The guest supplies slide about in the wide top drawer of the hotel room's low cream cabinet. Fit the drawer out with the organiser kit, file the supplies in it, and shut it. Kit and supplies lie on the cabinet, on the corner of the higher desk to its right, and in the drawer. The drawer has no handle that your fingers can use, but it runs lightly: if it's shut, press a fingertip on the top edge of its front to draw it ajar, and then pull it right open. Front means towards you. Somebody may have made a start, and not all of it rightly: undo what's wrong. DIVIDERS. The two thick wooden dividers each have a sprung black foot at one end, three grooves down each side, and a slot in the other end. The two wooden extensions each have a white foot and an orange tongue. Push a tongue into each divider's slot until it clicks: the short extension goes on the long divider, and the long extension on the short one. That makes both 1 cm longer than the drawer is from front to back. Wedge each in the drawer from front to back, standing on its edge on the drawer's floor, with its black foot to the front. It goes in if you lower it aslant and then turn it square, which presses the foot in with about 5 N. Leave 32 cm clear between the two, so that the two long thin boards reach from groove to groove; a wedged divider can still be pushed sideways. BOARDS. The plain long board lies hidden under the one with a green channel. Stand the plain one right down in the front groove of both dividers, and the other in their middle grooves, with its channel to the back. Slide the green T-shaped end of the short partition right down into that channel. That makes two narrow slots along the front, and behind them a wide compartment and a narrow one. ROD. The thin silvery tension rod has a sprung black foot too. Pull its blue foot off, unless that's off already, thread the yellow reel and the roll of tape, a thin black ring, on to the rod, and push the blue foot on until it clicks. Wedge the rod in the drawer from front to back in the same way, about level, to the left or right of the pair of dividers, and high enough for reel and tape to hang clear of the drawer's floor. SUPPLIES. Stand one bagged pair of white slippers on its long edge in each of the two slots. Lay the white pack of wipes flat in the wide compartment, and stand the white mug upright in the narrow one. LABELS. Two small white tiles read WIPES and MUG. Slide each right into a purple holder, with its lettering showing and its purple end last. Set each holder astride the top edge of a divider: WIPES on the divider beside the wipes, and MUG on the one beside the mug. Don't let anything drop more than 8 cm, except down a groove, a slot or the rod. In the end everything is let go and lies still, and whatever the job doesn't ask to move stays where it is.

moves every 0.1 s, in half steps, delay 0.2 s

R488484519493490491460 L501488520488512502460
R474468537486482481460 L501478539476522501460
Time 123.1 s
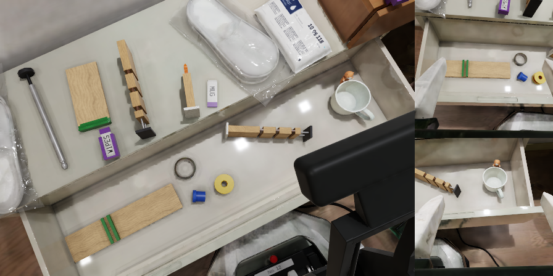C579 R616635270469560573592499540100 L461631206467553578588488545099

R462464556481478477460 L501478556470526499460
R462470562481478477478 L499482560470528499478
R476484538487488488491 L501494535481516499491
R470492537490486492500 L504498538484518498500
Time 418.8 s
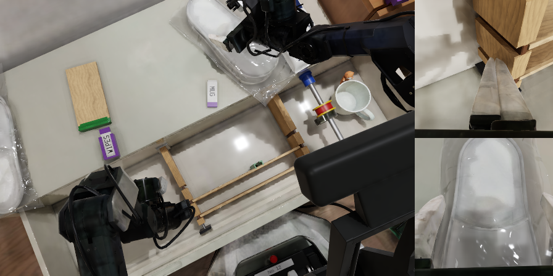C579 R512674352442562552568502574098 L490725240550586507578451540000

hold
L482504508508500506500
L463508515516502513500
L460514525523504518500
L467516532527506520500
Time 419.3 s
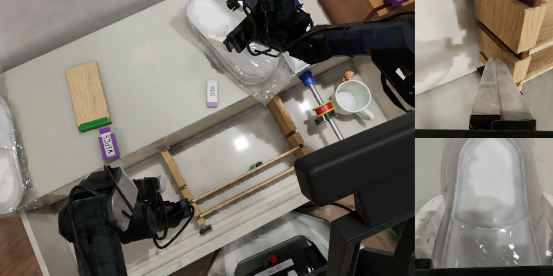C579 R512674352442562552568502574098 L487726242547588512580452536000

L472518536527506520500
L475520535527506520500
L474520537528506520500
L474520537527504520500
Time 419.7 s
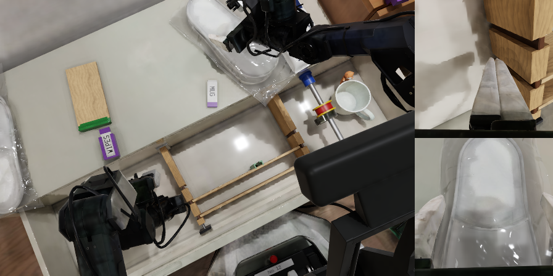C579 R512674352442562552568502574098 L481729250536589527587457525000

L473520534525504519500
L476518531524504516500
L480512522517502511500
L488510519508502507500
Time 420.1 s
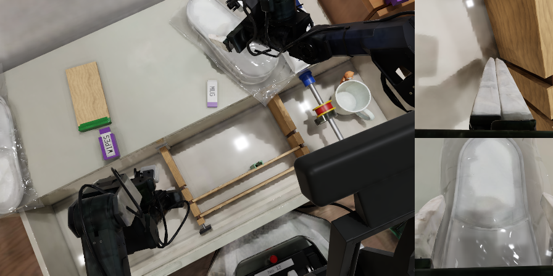C579 R512674352442562552568502574098 L476732258524586545593467513000

L491506522
L493504523
L495502517
L496502516
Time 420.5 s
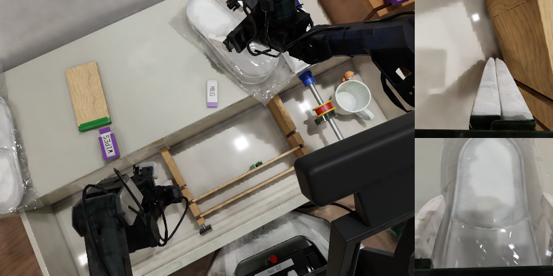C579 R512674352442562552568502574098 L474734262522585548594469512000

L496502516502500501500
L496502516
L495504511
L498502506
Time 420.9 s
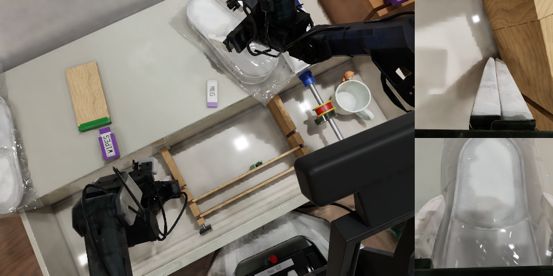C579 R512674352442562552568502574098 L473734266522584549594469511000

hold
hold
hold
L506502500
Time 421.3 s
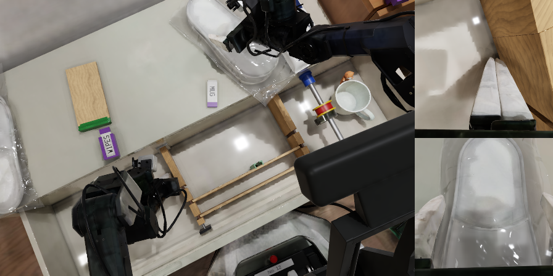C579 R512674352442562552568502574098 L473734266522584549594469511000

L511502505500502500500
L512500503
L512500503
L514502503
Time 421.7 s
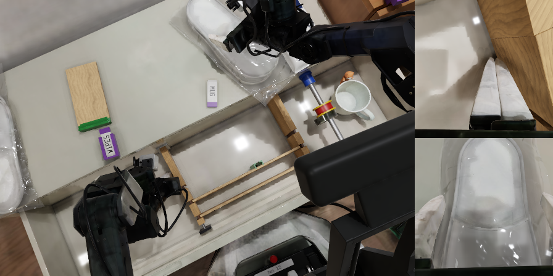C579 R512674352442562552568502574098 L474734267522584549595469511000

L516502504501502498500
L516502504
L520500504501504498500
L520498504
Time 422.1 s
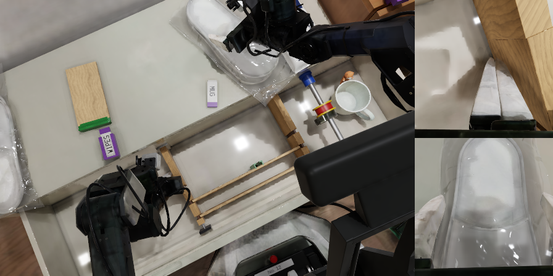C579 R512674352442562552568502574098 L475734268521585549595470511000

L516498502
L514498502
L514498502
L514498502
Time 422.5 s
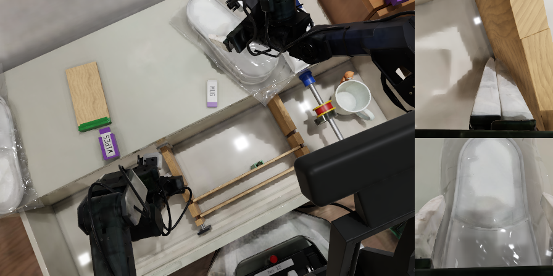C579 R512674352442562552568502574098 L476735268521585549595471511000

L513498501
L510500502
L506500500
L504500500
L504500500
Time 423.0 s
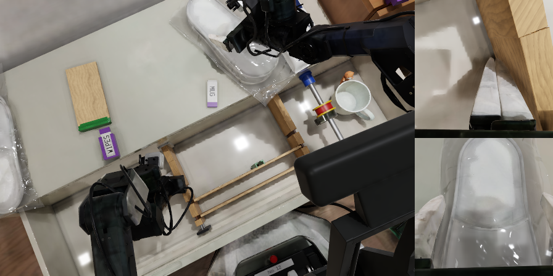C579 R512674352442562552568502574098 L477734268521585549595470510000

L504500500
L504498500
L504500500
L504500500
L504500500
L504500500
L504500500
L504500500
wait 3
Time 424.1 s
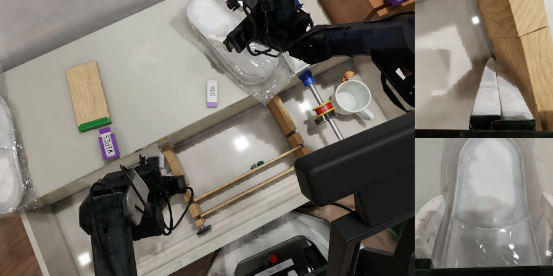C579 R512674352442562552568502574098 L477734268522584549595470510000

L494488478496498494500
L487476453493496491500
L494470441490492487500
L494470450489488489500
L496476457489488491500
L488486476493492497500
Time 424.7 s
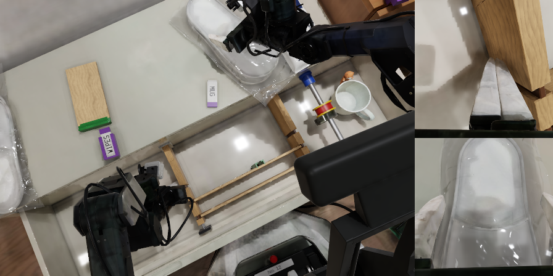C579 R512674352442562552568502574098 L480731259531584545591460512000

L487488479494494498500
L487488479495492496500
L487488479494492498500
L485490483496494500500
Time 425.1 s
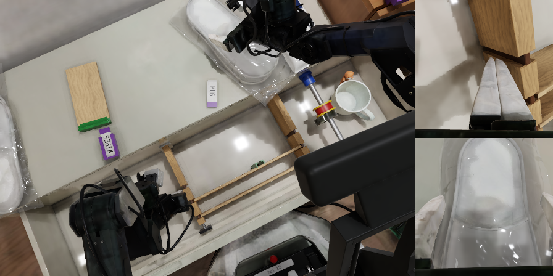C579 R512674352442562552568502574098 L483727253537584541587453518000

L486490488496494500500
L485492489496492500500
L486492488497494501500
L486494488497494501500
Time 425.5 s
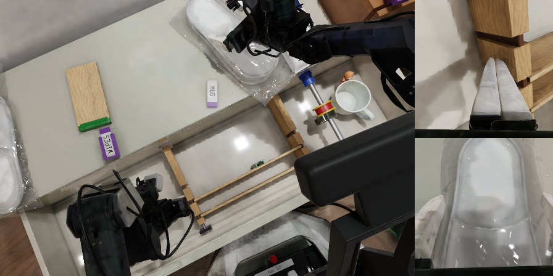C579 R512674352442562552568502574098 L484726250539583539585451520000

L483496489497494501500
L481498494498494504500
L478498500498494506500
L478500500498496506500
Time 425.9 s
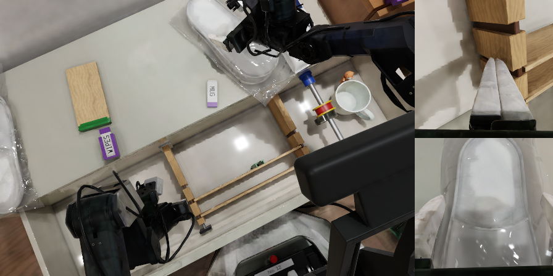C579 R512674352442562552568502574098 L485725248541583539583449522000

L480500502500496504500
L480502501500496506500
L478502500500496506500
L478502500498496506500
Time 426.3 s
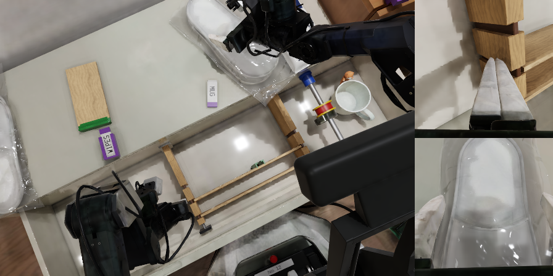C579 R512674352442562552568502574098 L485724248541583539583449522000

L478502500498496506500
L478502500500496506500
L480502502500496506500
L480502501500496506500
L480502501500496506500
L480502501500496506500
L480502501500496506500
L480502501500496506500
L480502501500496504500
L480500501500496504500
L480500502500496506500
L478502500498496506500
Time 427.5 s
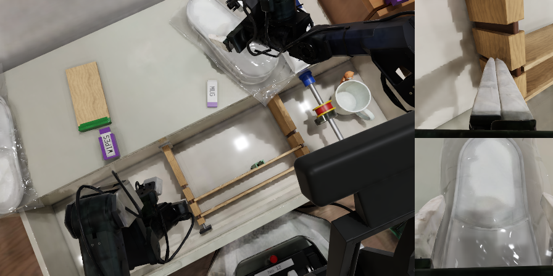C579 R512674352442562552568502574098 L485724248541583539583449522000

L478502500498496506500
L478502500500496506500
L480502502500496506500
L480502502500496506500
L480502502500496506500
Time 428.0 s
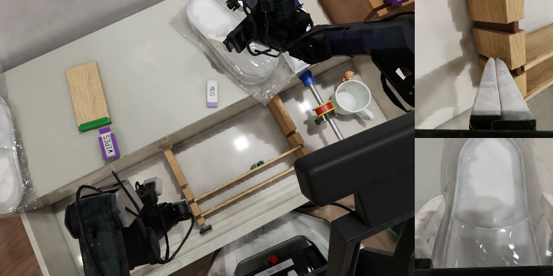C579 R512674352442562552568502574098 L485724248541583539583448522000

L480502502500496506500
R493518506503500499500 L480502502500496506500
R489534511 L480500502500496506500
R488544508501502498500 L480500502500496506500
R494532504 L484500502
R493518506 L485502500
R493514508 L485502500
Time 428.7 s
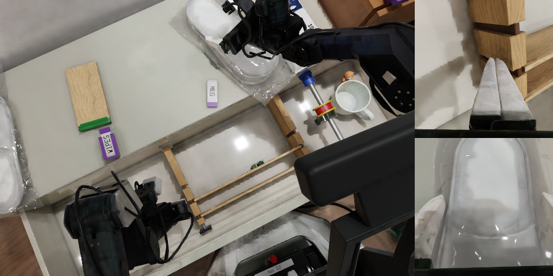C579 R510680353442562553568500573098 L485724248541583539583449522000

R492512510 L489500500
R494518504 L491500501
R497520503 L491500501
R496516505 L491500501
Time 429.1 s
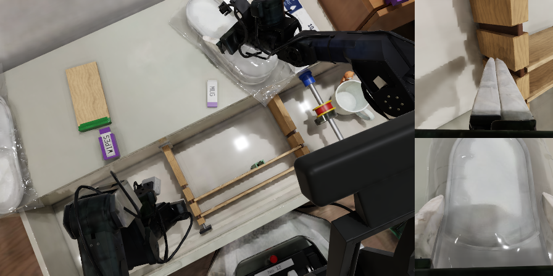C579 R509683355442562554568500573098 L484724248540583539583450523000

R496514505 L491500501
R497514503 L491500501
R500512500 L494500500
R503510499 L496502498
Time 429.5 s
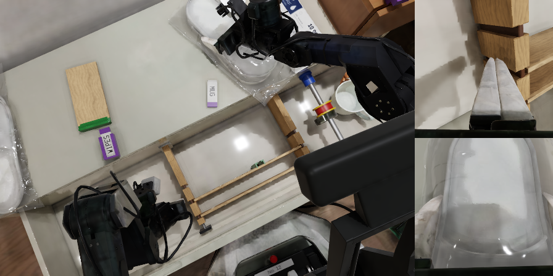C579 R508685356442561554568500573099 L483724249539583539584450523000

R503506499
R503506499
R503506499
R503506499
R503506499
R501506498
R501504498
R501504498
hold
